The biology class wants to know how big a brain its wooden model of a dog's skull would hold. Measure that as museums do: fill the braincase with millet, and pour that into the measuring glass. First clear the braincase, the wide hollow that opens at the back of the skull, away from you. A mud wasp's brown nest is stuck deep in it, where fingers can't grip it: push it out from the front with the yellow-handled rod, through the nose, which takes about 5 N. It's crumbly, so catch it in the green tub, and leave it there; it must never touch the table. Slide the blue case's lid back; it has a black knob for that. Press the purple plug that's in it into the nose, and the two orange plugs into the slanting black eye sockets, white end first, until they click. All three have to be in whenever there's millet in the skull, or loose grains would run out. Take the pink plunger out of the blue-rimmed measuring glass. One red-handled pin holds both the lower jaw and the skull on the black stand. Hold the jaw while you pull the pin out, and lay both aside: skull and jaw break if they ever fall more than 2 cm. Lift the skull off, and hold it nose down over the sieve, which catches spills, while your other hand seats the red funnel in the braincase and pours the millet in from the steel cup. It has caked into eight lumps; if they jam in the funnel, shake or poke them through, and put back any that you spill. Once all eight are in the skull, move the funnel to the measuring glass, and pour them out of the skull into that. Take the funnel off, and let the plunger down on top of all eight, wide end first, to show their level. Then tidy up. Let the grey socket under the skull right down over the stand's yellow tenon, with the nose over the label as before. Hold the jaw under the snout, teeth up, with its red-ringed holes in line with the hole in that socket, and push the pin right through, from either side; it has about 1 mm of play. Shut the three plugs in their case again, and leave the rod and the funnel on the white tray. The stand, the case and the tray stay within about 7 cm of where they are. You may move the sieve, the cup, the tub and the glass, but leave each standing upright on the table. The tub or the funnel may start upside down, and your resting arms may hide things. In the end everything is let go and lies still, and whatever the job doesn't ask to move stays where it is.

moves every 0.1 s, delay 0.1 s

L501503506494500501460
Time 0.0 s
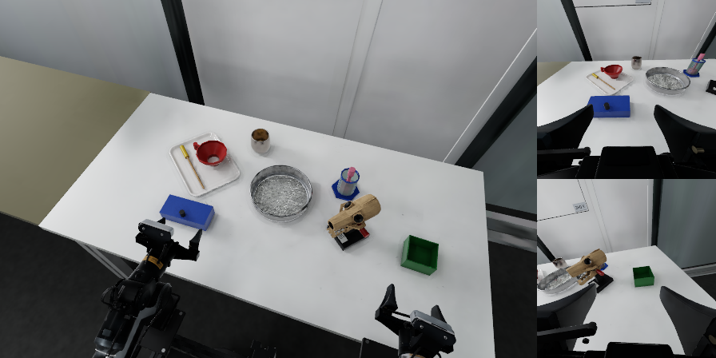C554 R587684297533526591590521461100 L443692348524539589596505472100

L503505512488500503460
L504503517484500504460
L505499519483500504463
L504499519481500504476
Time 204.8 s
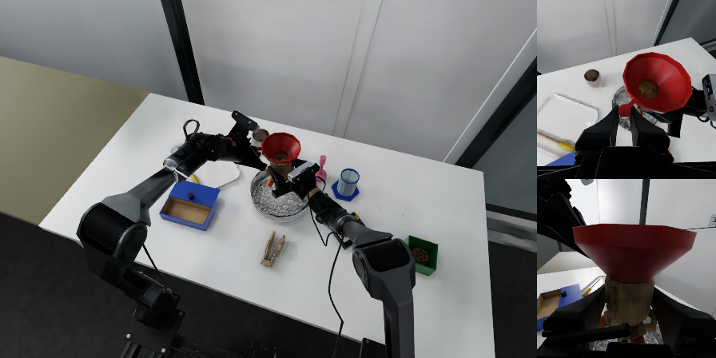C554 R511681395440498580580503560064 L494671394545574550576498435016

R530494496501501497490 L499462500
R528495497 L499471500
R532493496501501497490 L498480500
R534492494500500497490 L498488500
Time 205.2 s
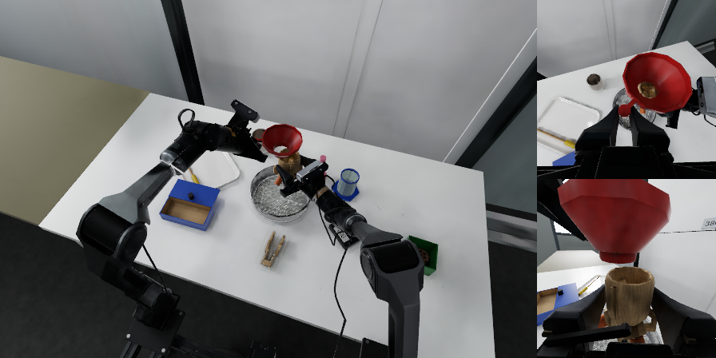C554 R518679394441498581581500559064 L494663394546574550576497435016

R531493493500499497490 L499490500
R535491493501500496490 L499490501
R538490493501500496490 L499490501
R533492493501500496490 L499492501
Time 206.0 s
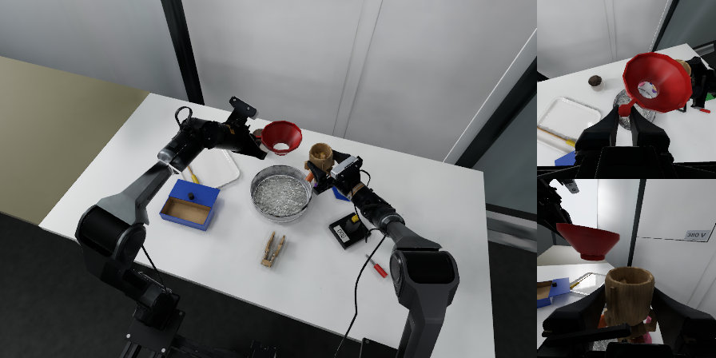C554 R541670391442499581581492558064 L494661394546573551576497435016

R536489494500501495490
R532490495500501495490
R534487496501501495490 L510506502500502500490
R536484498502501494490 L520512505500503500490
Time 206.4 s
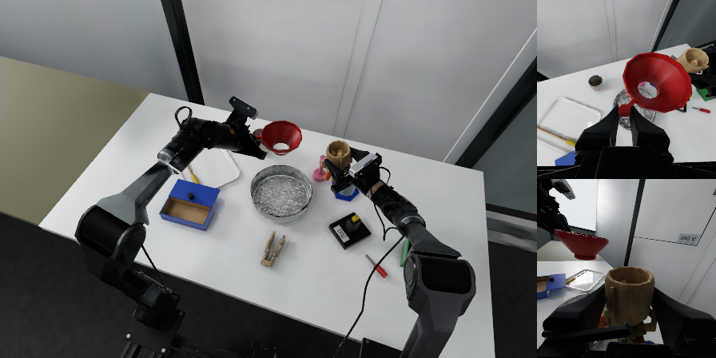C554 R552666390443501582581487557064 L494661395546573551576497435016

R532485499502501494490 L523514506500504500490
R532487501503502494490 L530520508501505500490
R533489503503502493490 L535522510501506500490
R535490505503502493490 L540524511502507500490
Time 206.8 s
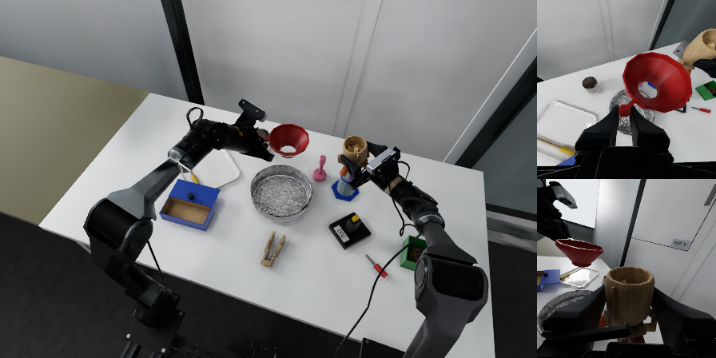C554 R562660389443501582581480556064 L500665396547574548574497433016

R536496510502502492490 L541524510502507500490
R536503514502503492490 L542524510502508500490
R536511517501503492490 L542524510501508499490
R526514513499503495490 L530516507501505499490
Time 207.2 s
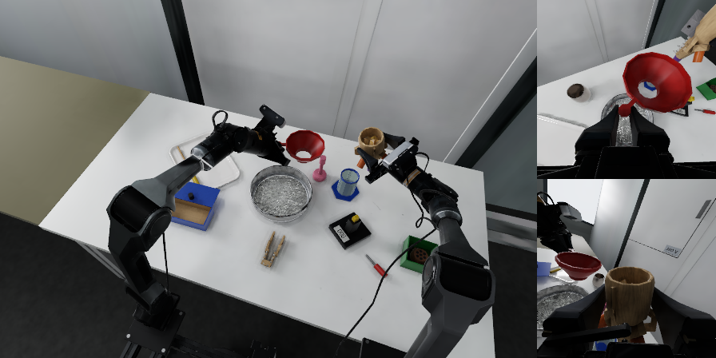C554 R572655392444501583579469553064 L512673399550574545568498427016

R525518515499503496490 L530516506501505499490
R525521518500503496490 L534518507501506499490
R528524522501503495490 L541522508501507499490
R523521516500503496490 L530518505501505499490
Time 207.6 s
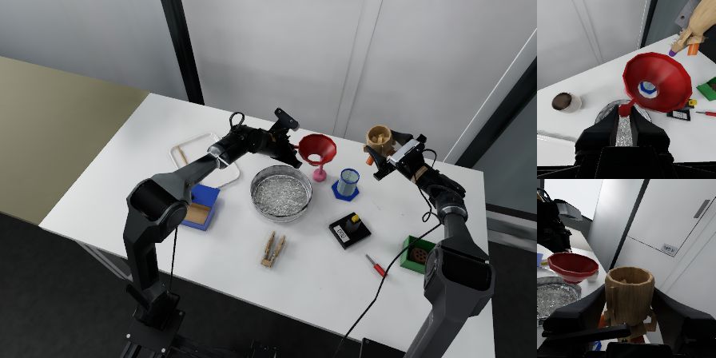C554 R579658396445502584578464552064 L522679401552574542564499423016

R523522516500503496490 L530518504501505499490
R523524518500503496490 L534518506501506499490
R526527521501503495490 L540521508501507499490
R521523516500503496490 L530517504501505499490
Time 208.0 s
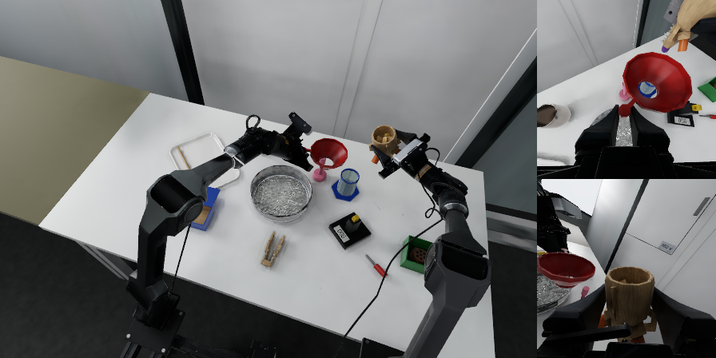C554 R584664401446503584577460551064 L532684404555574540560499420016

R521524515500503497490 L530519503500506499490
R521524516500503497490 L531518504500506499490
R521524517500503497490 L532518505500506499490
R520524515500503497490 L529519501500506500490
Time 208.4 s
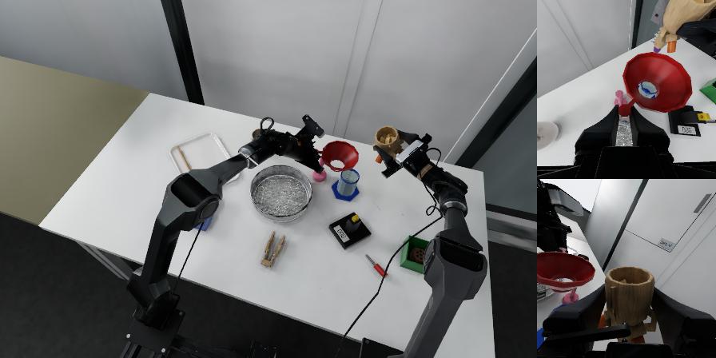C554 R589670406446503584576457549064 L541690406558573538555499417016

R516518510499503498490 L519515498499504501490
R514516509499503498490 L516512497499504501490
R514515509499503498490 L515510498499503500490
R515515509500503498490 L514511498500503500490
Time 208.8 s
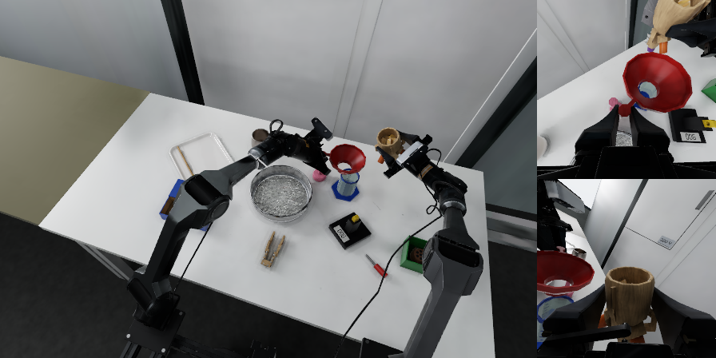C554 R592674409447503584574455549064 L547693407559573535552500415016

R515516508499503499490 L513511497499503501490
R514516507499503499490 L512511497499503501490
R513514507499503499490 L511510497499503501490
R513513507499503500490 L511509497500503501490
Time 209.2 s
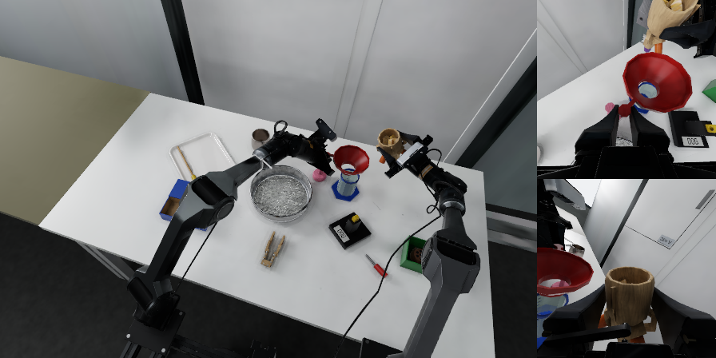C554 R594677411447503585574453548064 L550695408559573534551499414016

R513513507498503500490 L511510497500503501490
R511512505498503500490 L508509497
R510510504498503500490 L506507497
R509508503498503500490 L504506496
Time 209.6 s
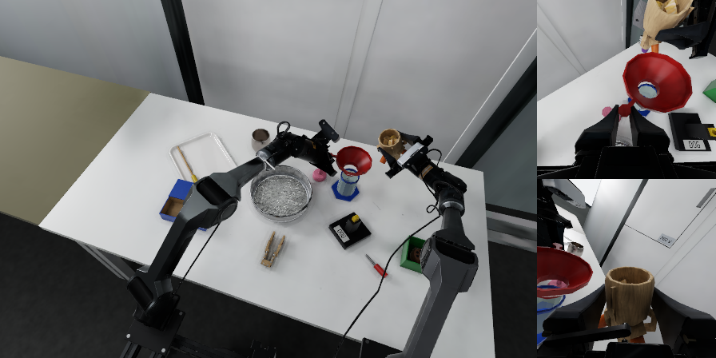C554 R595678412447503585574452548064 L553697408560573534549499413016

R509507503499503500490 L503505496
R509507502499503500490 L503505496
R509507502498503500490 L503505496
R508506502499503500490 L502505497
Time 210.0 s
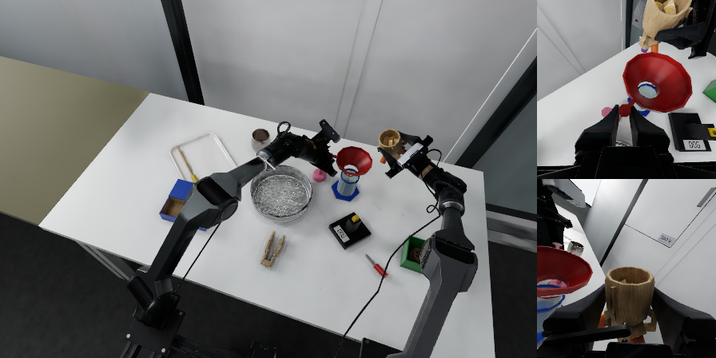C554 R596679413447504585574452548064 L553697408560573533549499413016

R506505502 L502504498
R504503502 L500503499
R502501501
hold
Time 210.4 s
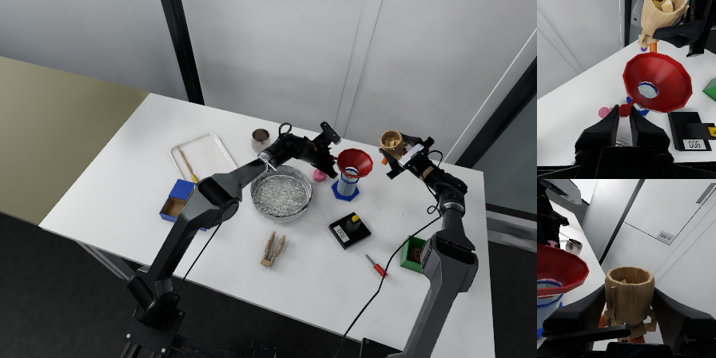C554 R597680413448505586574453547064 L553698407560573533548500412016

hold
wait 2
L500503499
L499506499499501499490
L500506499
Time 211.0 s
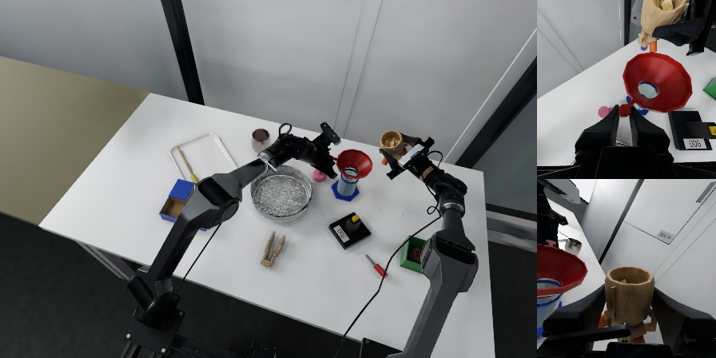C554 R597681413449505586575453547064 L553699407559574532548500412016

hold
L502497502
L501497502
L501497502
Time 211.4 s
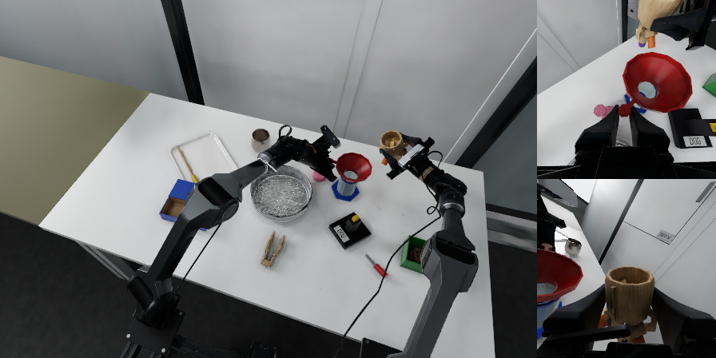C554 R597681413449505586575453547064 L553701406560574530546499411016

L501497502
L500497501
L500498501
L500498501
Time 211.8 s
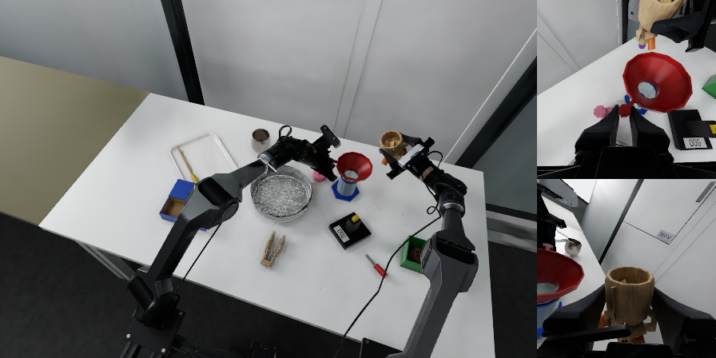C554 R597681413449505586575453547064 L554701406560573531547499412016

L499498501
L499498501
L499498501
hold
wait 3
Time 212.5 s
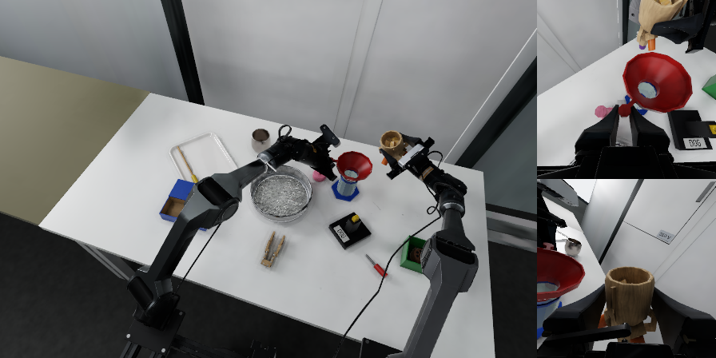C554 R597681413449505586575453547064 L553700406561573531547499412016

hold
L500503500
L500506501
L500508501
L500510501
L500509501
L500511501
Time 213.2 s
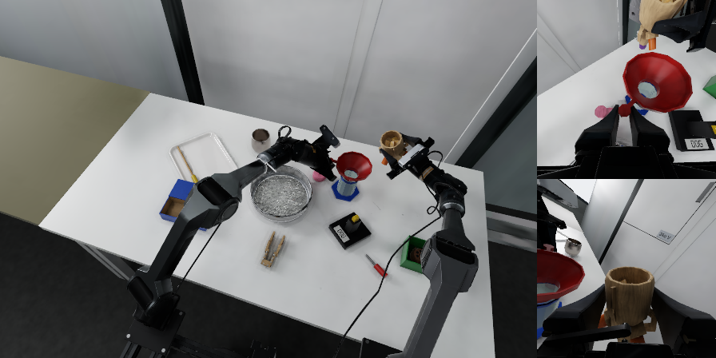C554 R597681413449505586575453547064 L553701407561573531547499412016

L500513500
L500513500
L500512500
L500510500
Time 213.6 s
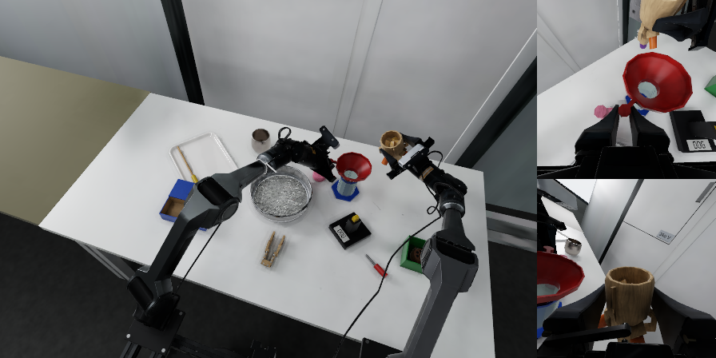C554 R597681413449505586575453547064 L554702407561572532547499412016

L500509500
L500509500
L500509500
L500508499
L500505499
hold
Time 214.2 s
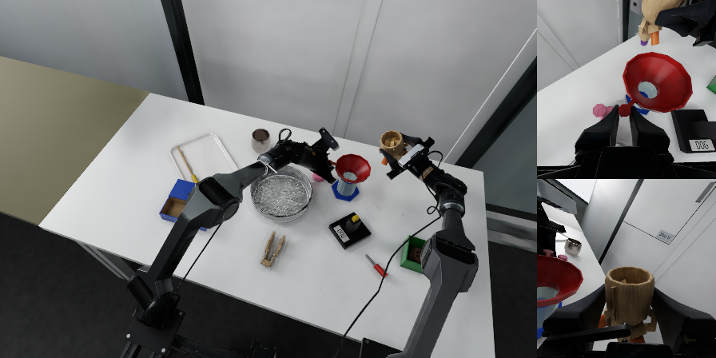C554 R597681413449505586575453547064 L553704407561573531547499412016

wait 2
R490502495502500495490
R479504490505500489490
R468506486508500484490
R460506485510500481490
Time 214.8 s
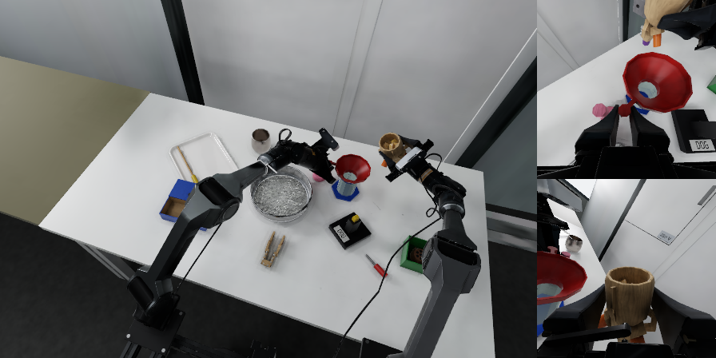C554 R595682410450506587572447545064 L553704407561573531547499412016

R468504489507499485490
R475502492507499486490
R480501492507500486490
R488501494507500486490
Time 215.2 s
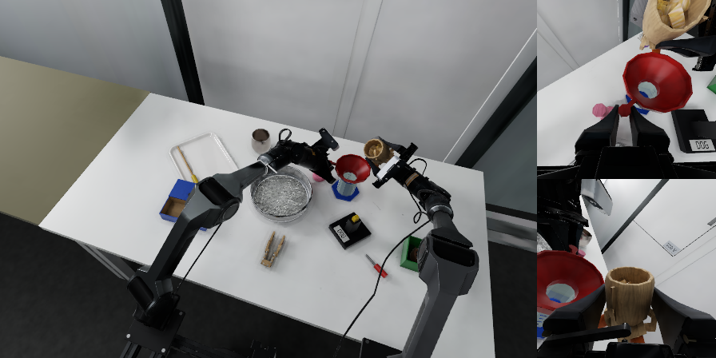C554 R584683406450508587560432541064 L553704407561573531547499412016

R492501497507500487490
R494501499506499488490
R495501500505499489490
R495501500505499489490
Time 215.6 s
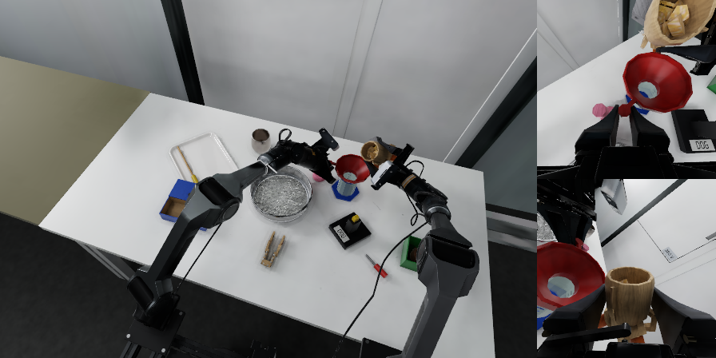C554 R582683405452509588550421535064 L553704407561573531547499412016

R495501499505499489490
R495502499505499489490
R494501499505499489490
R494501499505499489490
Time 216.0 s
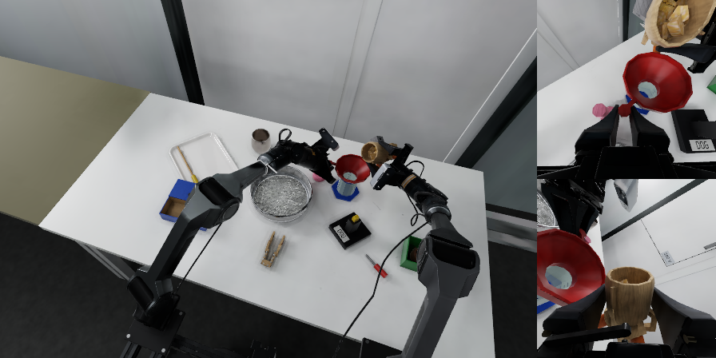C554 R582683405454510588540413530064 L553704407561573531547499412016

R494501499505499489490
R494501499505499489490
R494501499505499489490
R494501499505498489490
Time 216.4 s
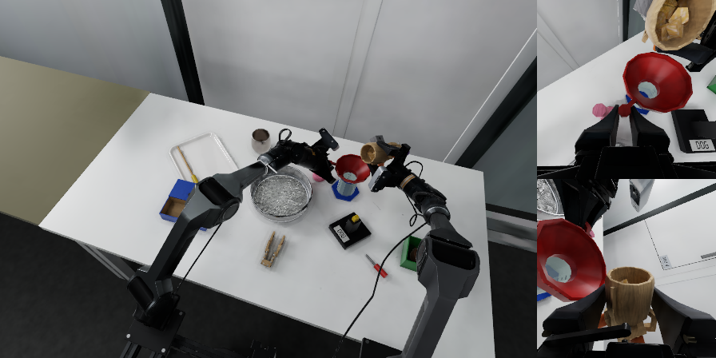C554 R581684405456511589528408526064 L553704407561573531547499412016

R493501499505498489490
R493501499505499489490
R493501499505499488490
R493500499505499488490
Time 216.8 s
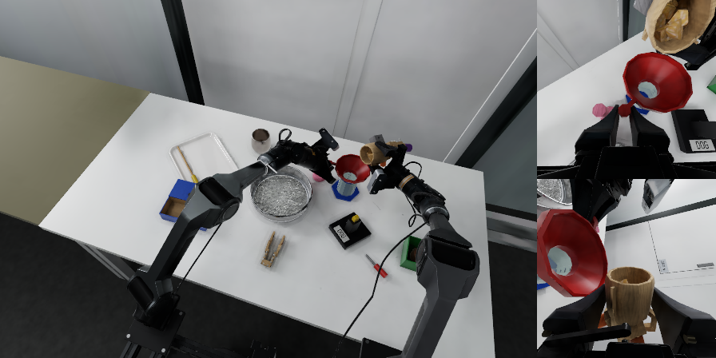C554 R581684404457512589516404521064 L553704407561573531547499412016

R493499499505499489490
R493499498505499489490
R493499498505498489490
R493499499505498489490
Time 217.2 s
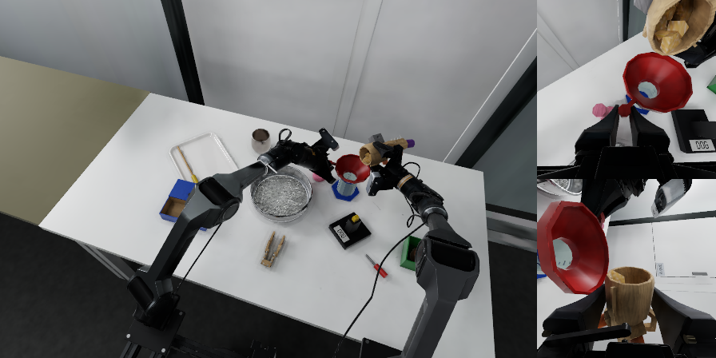C554 R580684404459513590504401516064 L553704407561573531547499412016

R493499499505499489490
R493499499505499489490
R492499498505499489490
R492500498506498489490
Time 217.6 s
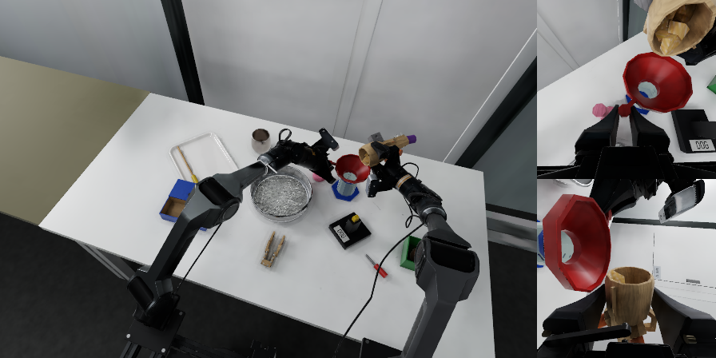C554 R579684404460513591492401511064 L553704407561573531547499412016

R492500498506498489490
R492500498505498489490
R492500498505499489490
R491500499505499488490
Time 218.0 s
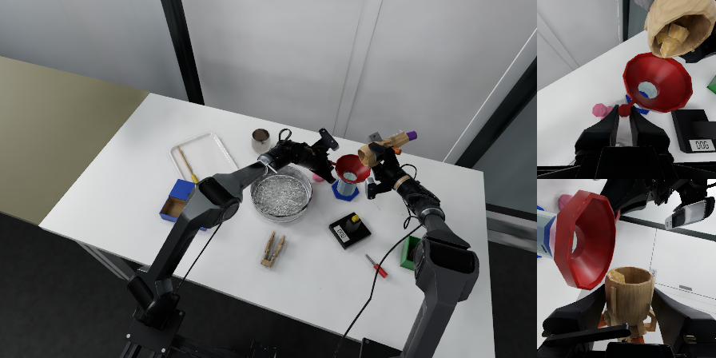C554 R578684403461513591479402505064 L553704407561573531547499412016

R492500499506499488490
R492500498505498489490
R492500498505498489490
R491501498505498489490
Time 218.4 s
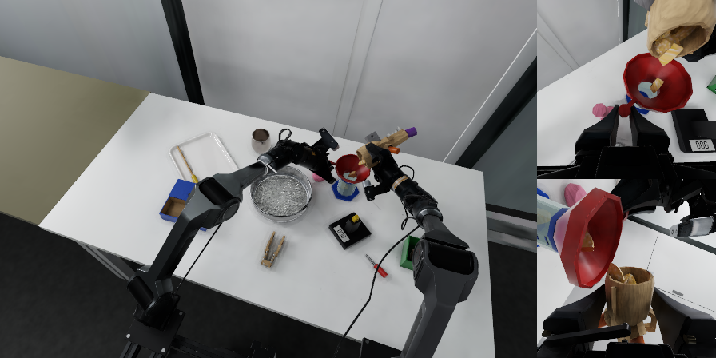C554 R577684403463513592467406500064 L553704407561573531547499412016

R491502498505499489490
R491502498505499489490
R491503498505499489490
R491502498505498488490
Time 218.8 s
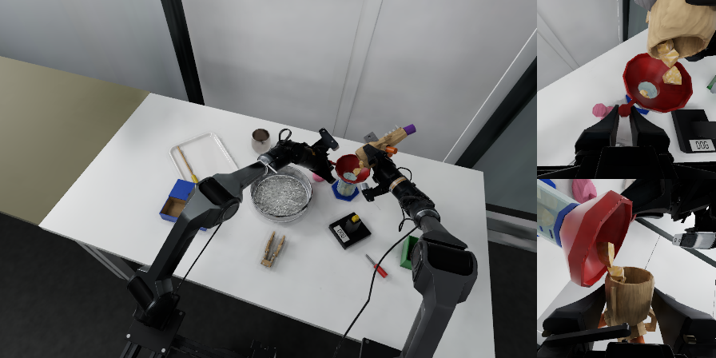C554 R576685402465512593456411495064 L553704407561573531547499412016

R491503498505498488490
R493503499504498492490
R494503499502498496490
R494502499
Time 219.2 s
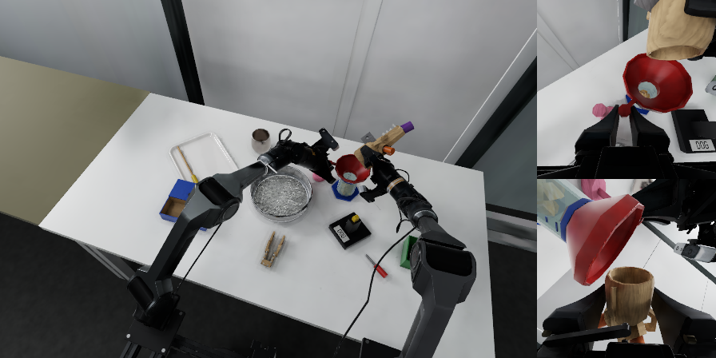C554 R575685402466512593446417490064 L553704407561573531547499412016

R494503499
R494503499
R494503499
R496501500497498506490
R499499501495498512490
R501497502492498518490
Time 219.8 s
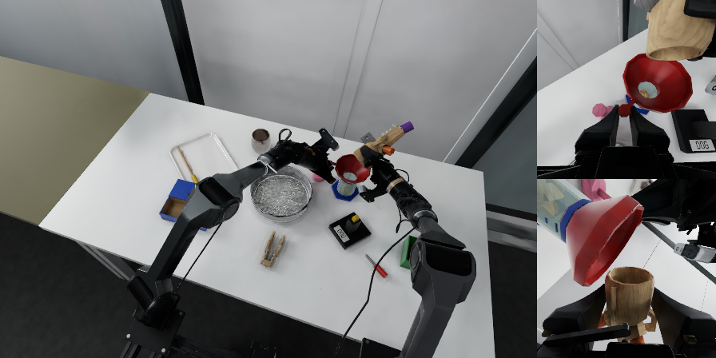C554 R575685402466512593448415492064 L553704407561573531547499412016

R503495503491498520490
R506497503490498521490
R509501503490498522490
R510505503489498522490
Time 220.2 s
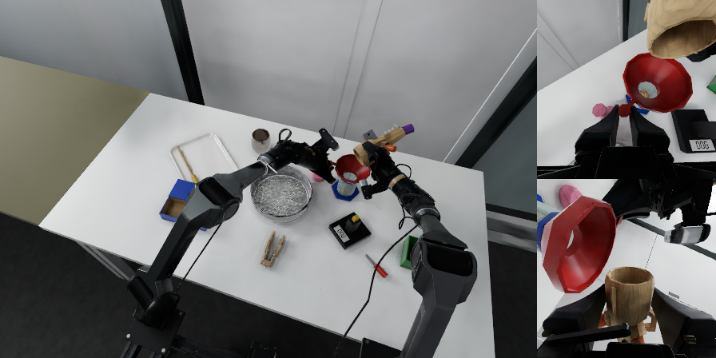C554 R574682403462512592468405499064 L553704407561573531547499412016

R509507503489499522490
R508507503489499522490
R507507503490499522490
R507507502490498521490
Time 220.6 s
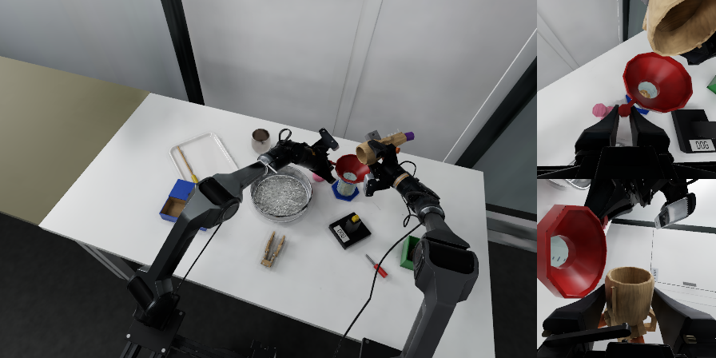C554 R577682404459512590494401510064 L553704407561573531547499412016

R507507502491498519490
R506506501494499512490
R505505501497499506490
R504504501
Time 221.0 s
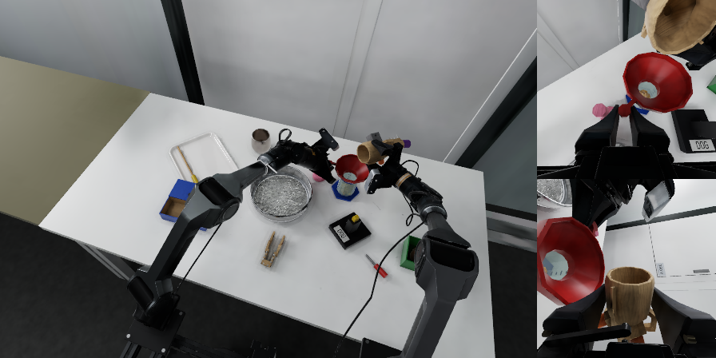C554 R578682404456511589513403519064 L553704407561573531547499412016

R504504501
R504504501
R504504500
R504504500
